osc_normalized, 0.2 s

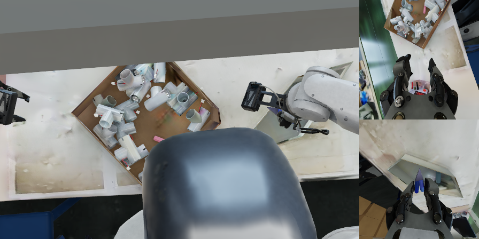R 332 -253 113, 4 7 -100, 91 -42 1, 25. L 369 383 234, 0 -67 -74, -91 30 -28, 42. Camera 126 32 1257, 18 -1 -98, -8 -100 0

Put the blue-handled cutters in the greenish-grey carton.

[-0.068, -0.103, 0.013, -0.006, -0.001, 0.017, 1.00, 0.000, 0.000, 0.000, 0.000, 0.000, 0.000, 0.30]
